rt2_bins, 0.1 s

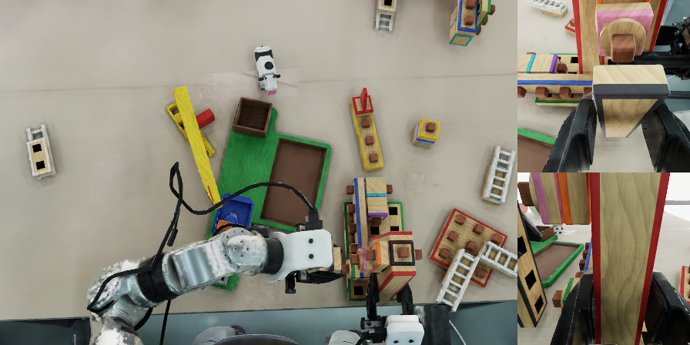R 186 -185 82, 100 -1 1, -1 -100 -1, 31. L 199 -110 110, -2 -86 -50, -100 1 2, 31. Camera 78 5 928, 31 -1 -95, -2 -100 0

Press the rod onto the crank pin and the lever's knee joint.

0 128 128 128 128 128 128 255 128 128 128 129 128 128 255
